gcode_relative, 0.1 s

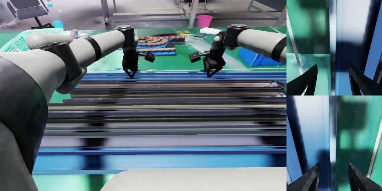R 634 -254 41, 7 -2 -100, 100 -2 7, 42. L 641 122 43, 6 0 -100, -100 2 -6, 46. Base. Camera 65 61 463, 70 1 -71, -1 -100 -2

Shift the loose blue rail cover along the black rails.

T1 G91 G1 X-0.5 Y0.9 Z-3.0 A0.1 B0.1 C0.0 S38.4
T2 G91 G1 X-0.6 Y0.1 Z-3.0 A0.0 B0.0 C0.0 S43.4
